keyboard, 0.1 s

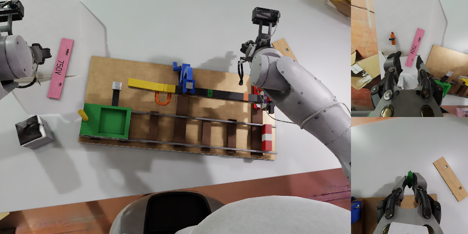R 349 780 433, 10 70 70, 99 -4 -11, 14. L -264 729 335, -6 88 47, 98 -4 20, 37. Camera 868, 13 96 24, 99 -14 0

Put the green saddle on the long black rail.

R> a1 f8 s1 x14 L> a17 f10 w8 k2 q1 x1
